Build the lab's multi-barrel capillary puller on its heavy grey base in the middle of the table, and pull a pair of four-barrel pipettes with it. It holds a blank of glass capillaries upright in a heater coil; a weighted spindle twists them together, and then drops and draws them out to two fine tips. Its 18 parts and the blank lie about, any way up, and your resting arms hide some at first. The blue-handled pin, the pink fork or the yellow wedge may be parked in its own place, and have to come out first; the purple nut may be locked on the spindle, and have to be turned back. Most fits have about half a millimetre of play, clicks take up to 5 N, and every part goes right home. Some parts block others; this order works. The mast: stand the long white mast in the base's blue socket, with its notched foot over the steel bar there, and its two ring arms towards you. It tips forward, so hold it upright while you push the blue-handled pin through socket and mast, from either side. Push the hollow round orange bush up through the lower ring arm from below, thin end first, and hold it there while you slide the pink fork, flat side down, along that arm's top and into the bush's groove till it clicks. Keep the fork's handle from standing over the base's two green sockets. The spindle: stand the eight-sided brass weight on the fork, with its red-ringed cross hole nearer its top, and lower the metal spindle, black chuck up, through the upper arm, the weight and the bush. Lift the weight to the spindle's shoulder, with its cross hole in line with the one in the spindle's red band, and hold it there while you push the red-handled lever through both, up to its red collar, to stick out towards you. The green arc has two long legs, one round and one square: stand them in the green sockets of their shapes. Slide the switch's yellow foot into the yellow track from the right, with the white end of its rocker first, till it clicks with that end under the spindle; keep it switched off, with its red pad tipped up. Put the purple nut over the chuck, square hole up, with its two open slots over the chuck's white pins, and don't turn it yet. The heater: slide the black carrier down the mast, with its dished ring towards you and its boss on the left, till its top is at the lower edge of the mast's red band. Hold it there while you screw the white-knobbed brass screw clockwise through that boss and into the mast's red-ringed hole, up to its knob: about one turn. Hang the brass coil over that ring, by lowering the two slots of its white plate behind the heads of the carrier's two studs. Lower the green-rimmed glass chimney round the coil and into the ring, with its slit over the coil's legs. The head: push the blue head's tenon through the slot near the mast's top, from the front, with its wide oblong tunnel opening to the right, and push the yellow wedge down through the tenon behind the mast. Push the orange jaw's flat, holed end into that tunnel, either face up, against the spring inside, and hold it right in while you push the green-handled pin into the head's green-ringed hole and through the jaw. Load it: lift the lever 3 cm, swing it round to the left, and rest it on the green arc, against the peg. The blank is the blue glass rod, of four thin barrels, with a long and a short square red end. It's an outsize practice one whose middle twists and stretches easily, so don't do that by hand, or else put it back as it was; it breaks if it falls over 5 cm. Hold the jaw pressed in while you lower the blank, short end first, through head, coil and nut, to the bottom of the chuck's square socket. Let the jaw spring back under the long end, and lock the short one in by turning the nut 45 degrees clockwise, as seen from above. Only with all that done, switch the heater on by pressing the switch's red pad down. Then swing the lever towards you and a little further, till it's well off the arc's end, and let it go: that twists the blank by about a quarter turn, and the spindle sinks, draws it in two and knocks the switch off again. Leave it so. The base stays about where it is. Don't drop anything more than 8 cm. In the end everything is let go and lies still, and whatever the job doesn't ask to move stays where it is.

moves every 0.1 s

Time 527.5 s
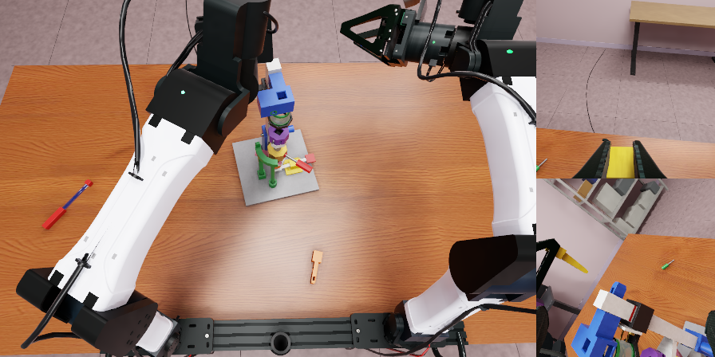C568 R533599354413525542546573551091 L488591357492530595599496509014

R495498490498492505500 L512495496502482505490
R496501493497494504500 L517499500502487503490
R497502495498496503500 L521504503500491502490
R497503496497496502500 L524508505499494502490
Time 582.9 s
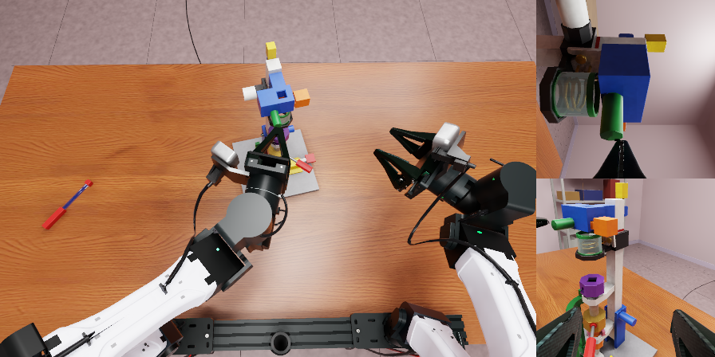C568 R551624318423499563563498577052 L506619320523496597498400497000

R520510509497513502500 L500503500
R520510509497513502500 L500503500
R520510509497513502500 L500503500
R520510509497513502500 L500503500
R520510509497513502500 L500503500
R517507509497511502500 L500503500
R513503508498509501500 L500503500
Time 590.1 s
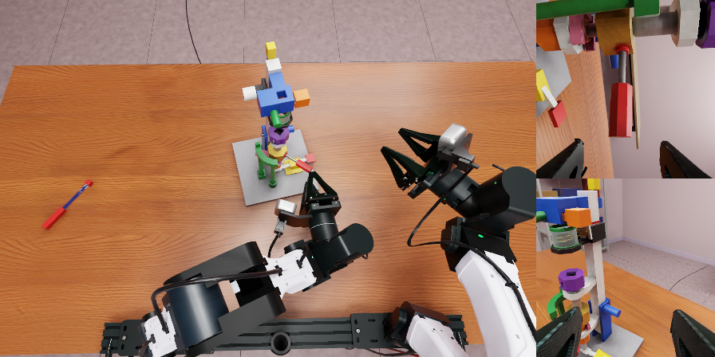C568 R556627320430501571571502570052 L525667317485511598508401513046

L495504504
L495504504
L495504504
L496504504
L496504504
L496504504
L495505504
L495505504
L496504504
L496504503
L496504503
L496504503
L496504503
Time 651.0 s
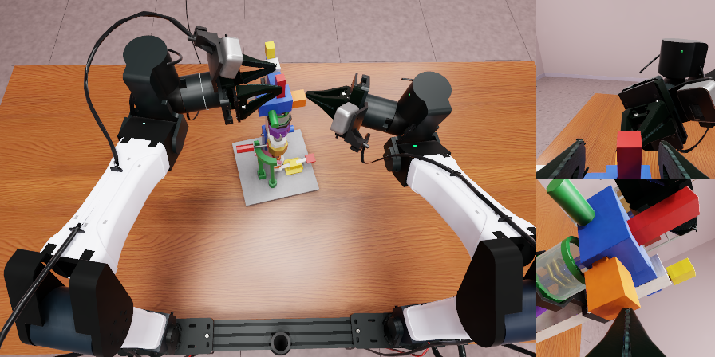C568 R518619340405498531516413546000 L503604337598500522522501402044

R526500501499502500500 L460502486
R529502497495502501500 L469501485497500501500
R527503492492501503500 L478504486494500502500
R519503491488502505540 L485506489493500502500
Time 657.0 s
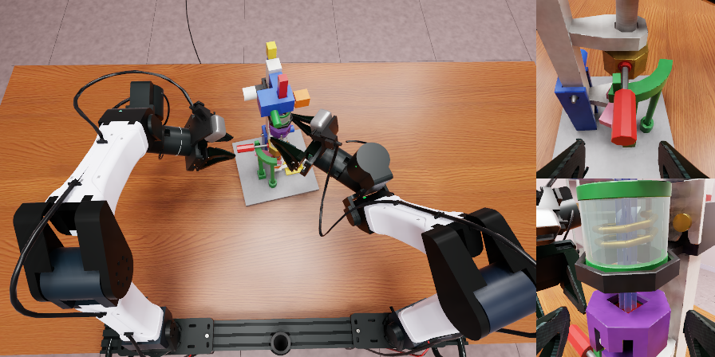C568 R506640335418492557557503582067 L482656332586550515517499402044

R500499503
R500499503
R500499503
R500499503
R500499503
R500499502
hold
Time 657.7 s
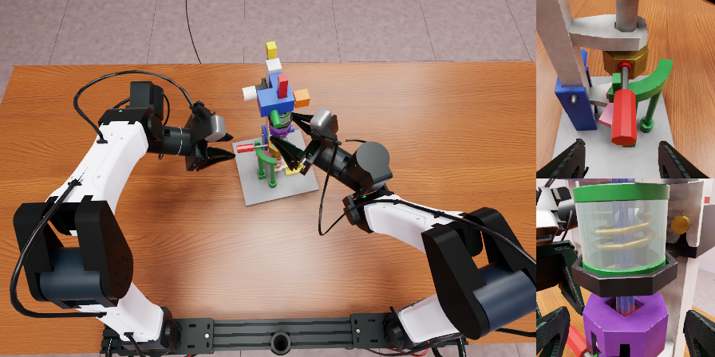C568 R506640335418492557557502582067 L482656332586550515517499402044

hold
hold
R500499501501501500460
R500499501501501500460
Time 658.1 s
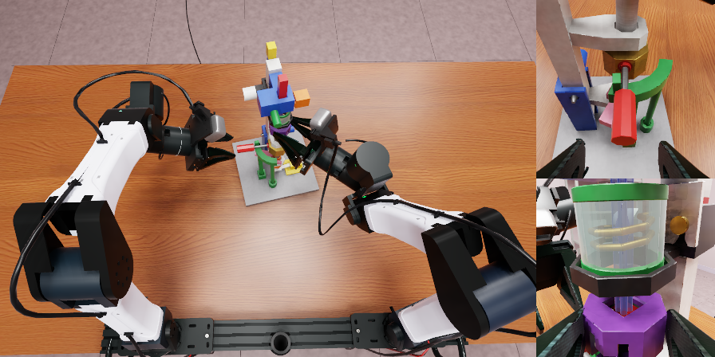C568 R506640335418492557557501582043 L482656332586550515517499402044

R500500500501500500460
R501500501500500500460
R501500501500500500460
R501499501500500501460
R501499500
R501500500
R501500500
hold
R501505498499502499490
R501511495497503499490
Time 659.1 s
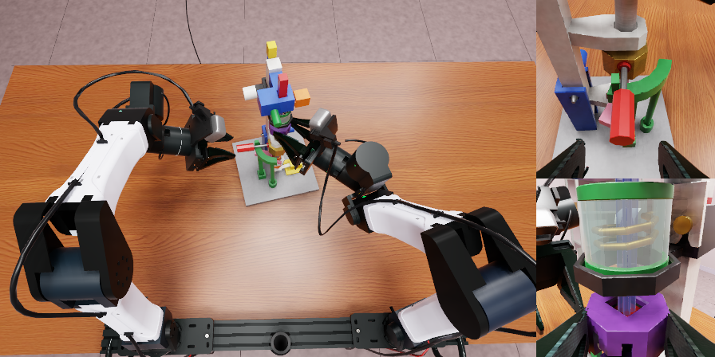C568 R506640335418492557557501582041 L482656332586550515517499402044

R502513495496507498490
R503515493495511498490
R504515494496515498490
R504515494496518498490
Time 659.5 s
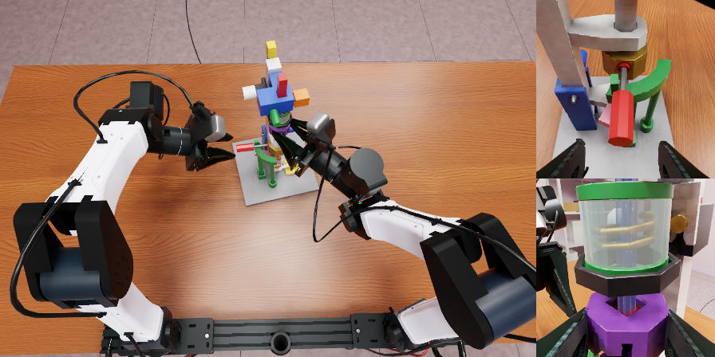C568 R506640335425492566566502575041 L482656332586550515517499402044

R504515496496520498490
R504514497496522497490
R505511499497524498490
R504509500498524498490
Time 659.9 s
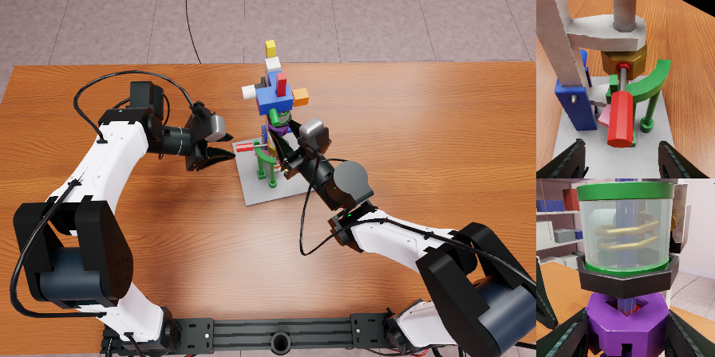C568 R505640336442492581581502558041 L482656332586550515517499402044

R505509500498524498490
R505509500498524498490
R505508501498523498490
R505508501498523498490
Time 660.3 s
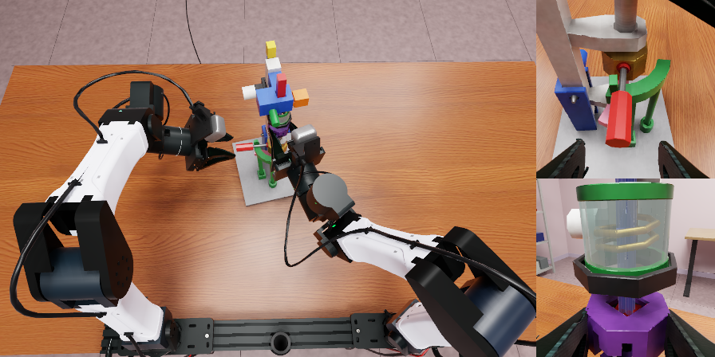C568 R506640336463492592593502538041 L482656332586550515517499402044

R505507501498521498490
R505506501498519498490
R505505501498515498490
R504504501499512499490
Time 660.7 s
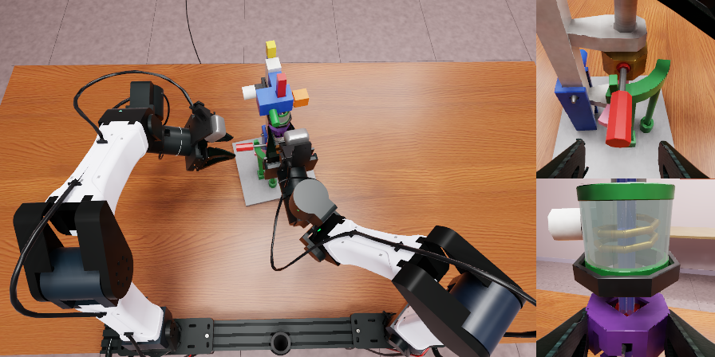C568 R506640336479492598598502521041 L482656332586550515517499402044

R504501501500508499490
R503499501500504500490
R503500500
R502500500
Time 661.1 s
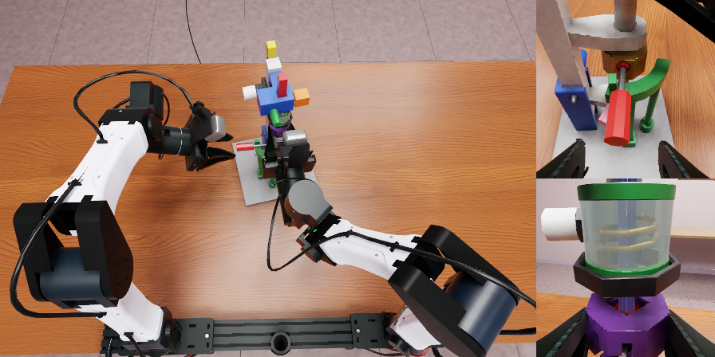C568 R506640336483492598599501517041 L482656332586550515517499402044

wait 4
R502501500500504499490
R502502500499506499490
R501501500500507500490
R501499500500507500490
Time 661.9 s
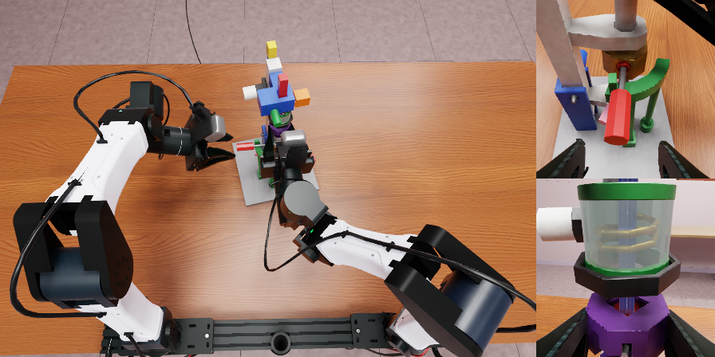C568 R506640336488493599599502512041 L482656332586550515517499402044

R501499500500505500490
hold
hold
hold
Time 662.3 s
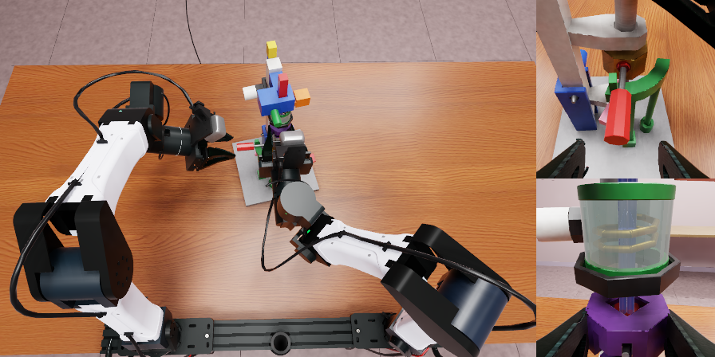C568 R506640336491493599600502509041 L482656332586550515517499402044

hold
hold
R500499500
R500499500500500500528
R500499500500499500528
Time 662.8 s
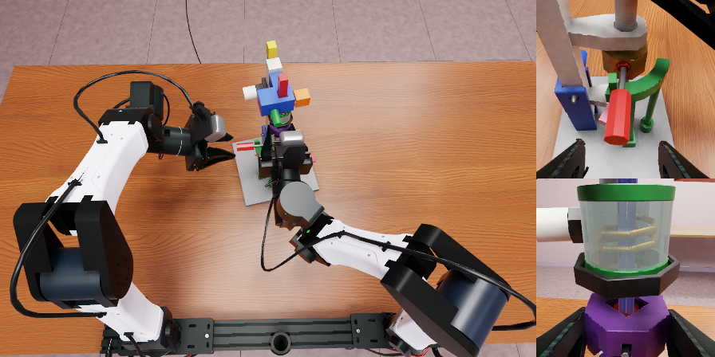C568 R507640336492493599600501508056 L482656332586550515517499402044

R499499500500499500523
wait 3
R500500487
R502501474
R508506462
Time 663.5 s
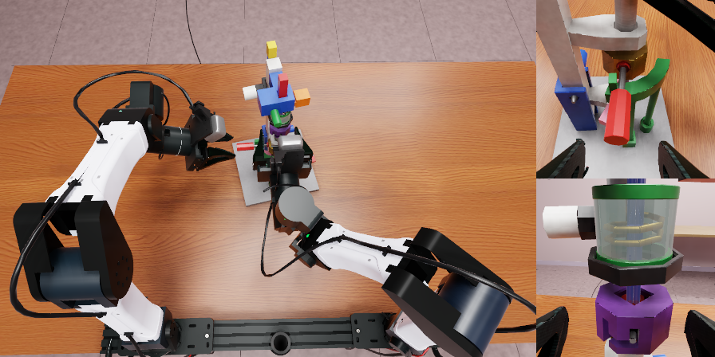C568 R506640332491492599600501510068 L482656332586549515517499402044

R516509457499501500500
R529519464495503498460
R539525471493504497460
R546533480490504495460
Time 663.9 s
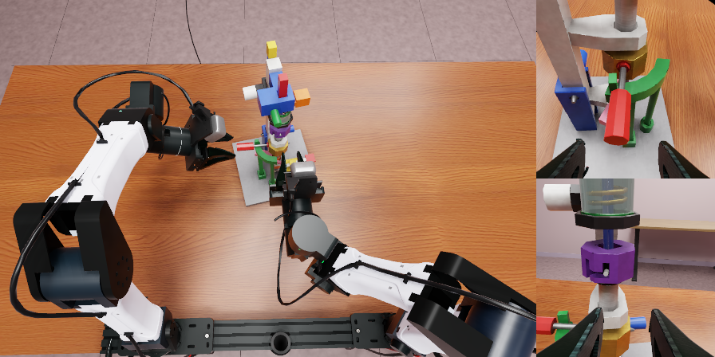C568 R513645321492498600600497508022 L482656332586549515517499402044

R546540485488503494472
R540545495484500492485
R534547504481497491500
R520543513478492493500
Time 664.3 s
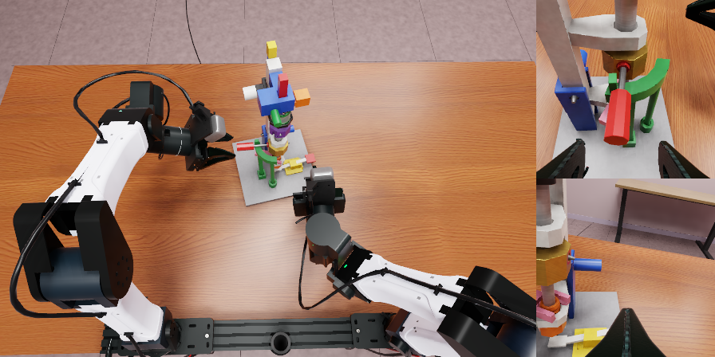C568 R527660321498518598598483505000 L482656332586549515517499402044

R508539517476489495500
R497529522477487500500
R488516528479486505500
R487513528479486507500
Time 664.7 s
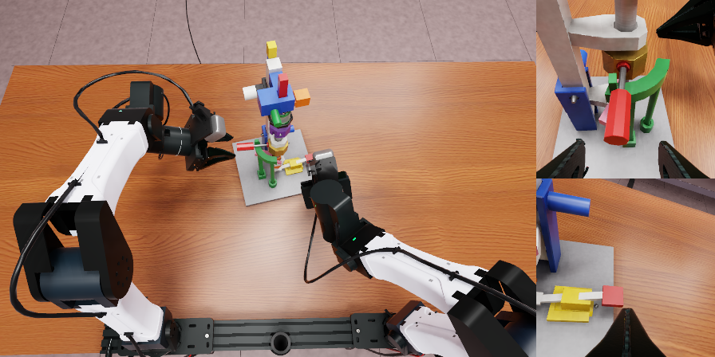C568 R531671328494546589596478517000 L482656332586549515517499402044

R488514525479486507500
R489509523480486509500
R490506521482487510500
R491504519484488511500
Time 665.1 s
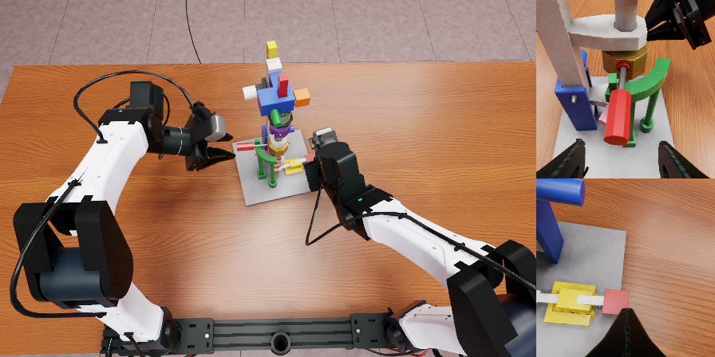C568 R531675336486564575595488528000 L482656332586549515517499402044

R492505516485489511500
R492514512489491509500
R491522509493492507500
R491530504496494505500
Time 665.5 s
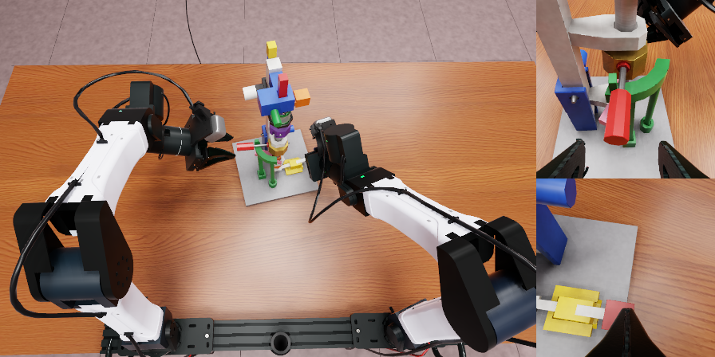C568 R530680341477571567594497535000 L482656332586549515517499402044

R493530504498496504500
R497520500498497503500
R500516495497498502500
R501510494497498502500
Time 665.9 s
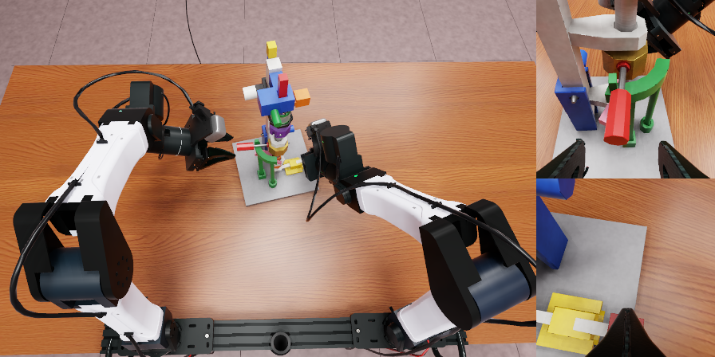C568 R528684343475570567593499536000 L482656332586549515517499402044

R502509494498499502500
R502509494497499502500
R502510493497499502500
R502510493497499502500
R502510493497499502500
R503510493497499501500
R503510493497499501500
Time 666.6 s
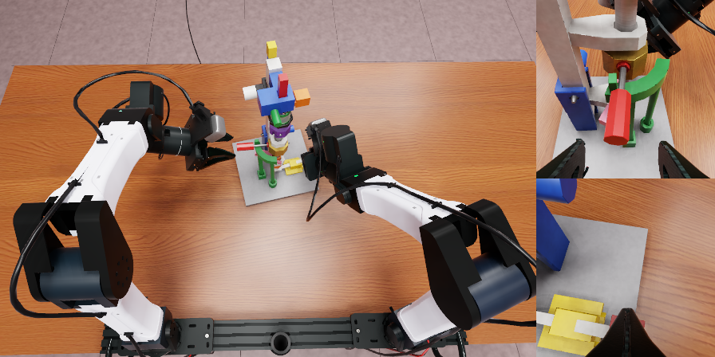C568 R528684343474570567593499537000 L482656332586549515517499402044

R503510493497499501500
R502510493497499501500
R502510493497499501500
R502510493
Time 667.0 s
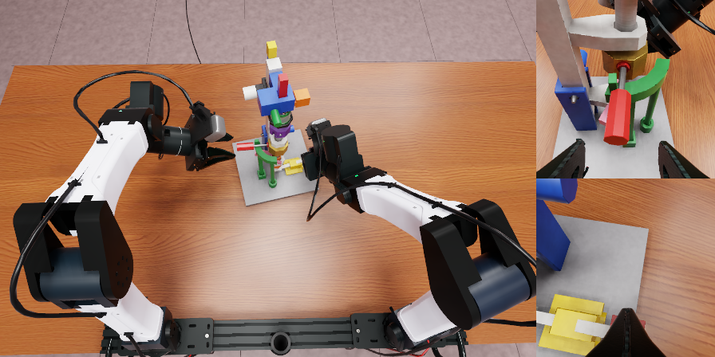C568 R528684343474570567593500537000 L482656332586549515517499402044

R503510493
R503510493
R503510493
R503510493
R503510493
R502508495
R501504497
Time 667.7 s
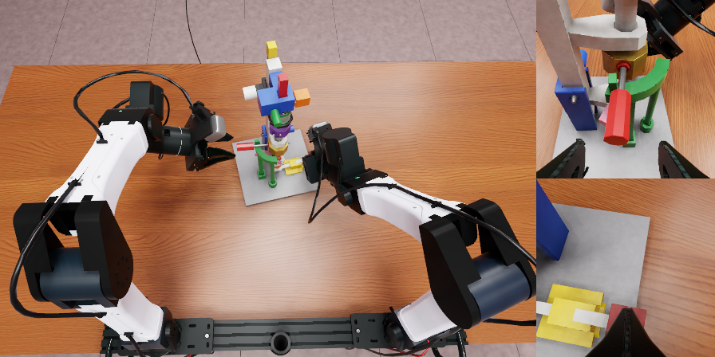C568 R529686341473571565593501537000 L482656332586549515517499402044

hold
hold
hold
R500504500
R500506501500501500500
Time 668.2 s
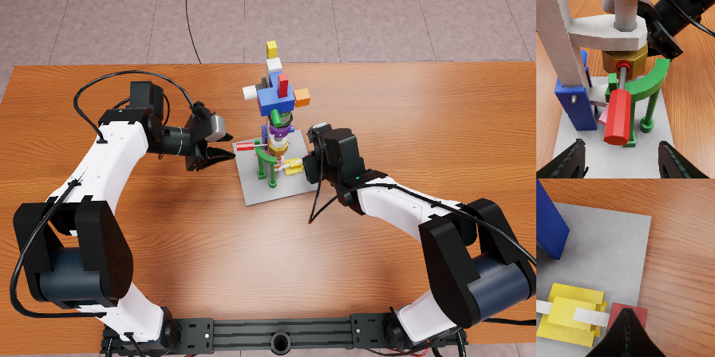C568 R529686341473571565593501538000 L482656332586549515517499402044

R500508501
R501509499
R502509498499501499500
R502509497
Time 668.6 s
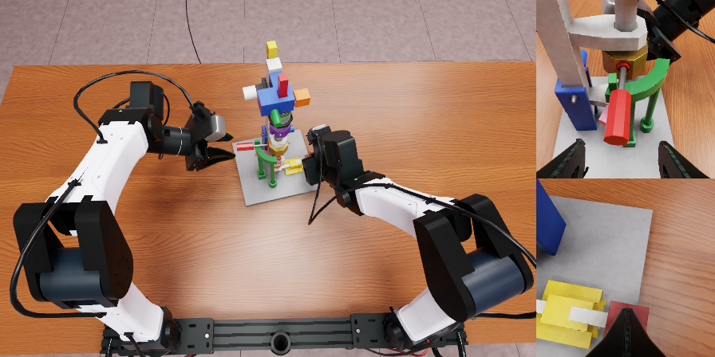C568 R529688341473571565593501538000 L482656332586549515517499402044

R502509497498501499500
R502510496497501498500
R503512495497501498500
R503513494496501498500
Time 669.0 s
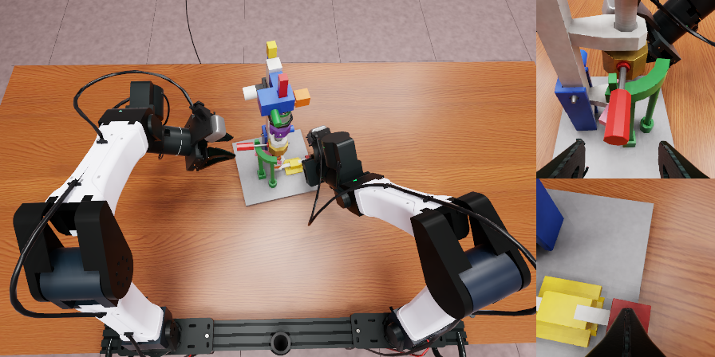C568 R529690341473572564593501538000 L482656332586549515517499402044

R502511495497501498500
R502511496
R502514496
R503517494497501498500
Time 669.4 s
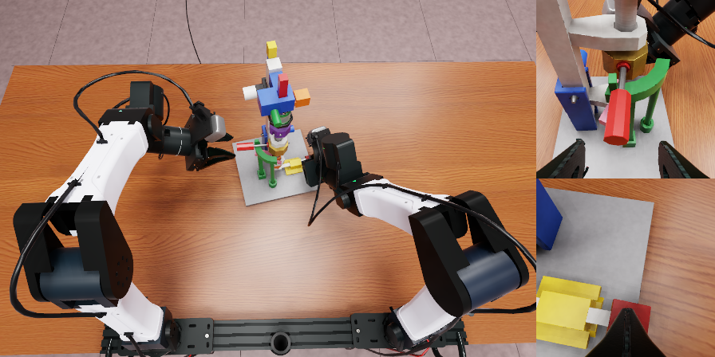C568 R529690341473571565593501538000 L482656332586549515517499402044

R504519491495501498500
R505522488493501497500
R505524487492501497500
R506526486492501496500
R506527485491501496500
R506527485491501496500
R506526486492501496500
R506524487492501497500
R505521489493501497500
R504519490494501497500
R504516492495501497500
R503514493496501498500
R502511494496501498500
R502509496497501498500
R501507498498501499500
R501504499
R500502500499501499500
R500500501500501500500
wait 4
R501492499
R501483498
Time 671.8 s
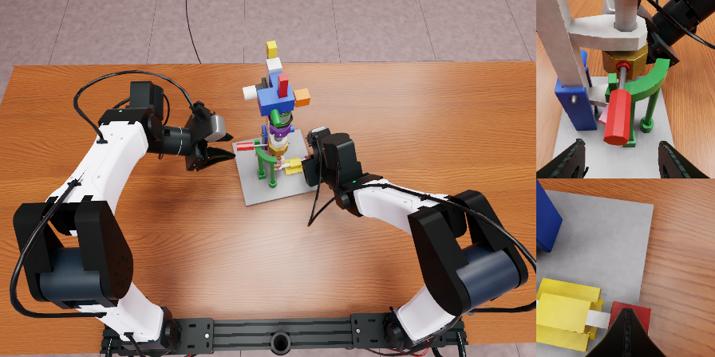C568 R529691341473571564593501538000 L482656332586549515517499402044

R502474494500498501500
R502467495502497503500
R501466500505493508500 L506503502500502500500
R501472502506490510500 L512505504500505500500
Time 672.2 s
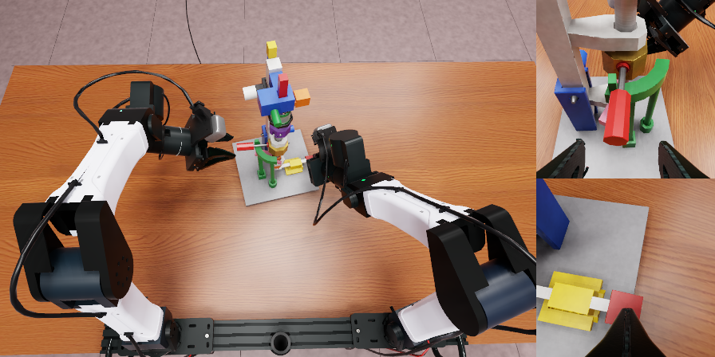C568 R531685340470571564592504539000 L482656332586549514517499401044

R501479499505486512500 L518508506500506500500
R499481496505484513500 L520512509500506500500
R500473496509481516500 L519515508499504500500
R502466495512479518500 L518514509
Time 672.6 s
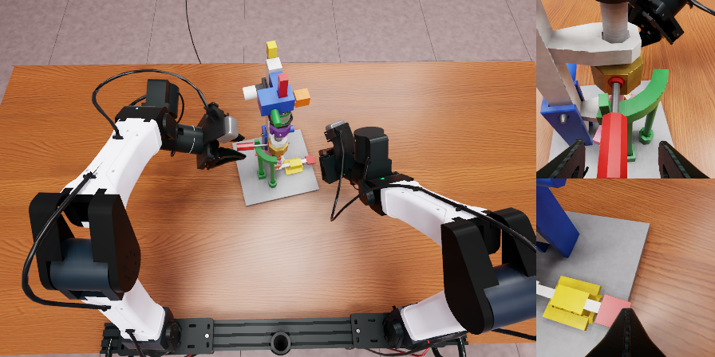C568 R535681341454563563586515548000 L488657333586549510511502401044

R509455493516477521500 L512511507
R513446490520476522500 L506511504496499500500
R522434486525476522500 L502512503495499501500
R528427481529476521500 L501512502495499501500
